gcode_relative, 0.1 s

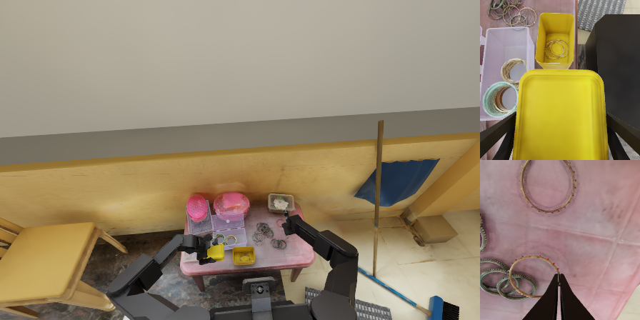R 502 -270 46, 6 0 -100, 18 -98 1, 2. L 373 186 168, 1 -58 -81, -100 -2 1, 89. Camera -49 53 1280, 70 -4 -71, -7 -100 -2

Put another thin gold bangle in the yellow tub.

T1 G91 G1 X1.5 Y-1.4 Z1.6 A0.0 B-0.3 C-0.2 S0.0
T2 G91 G1 X0.0 Y0.0 Z0.0 A0.0 B0.0 C0.0 S47.7
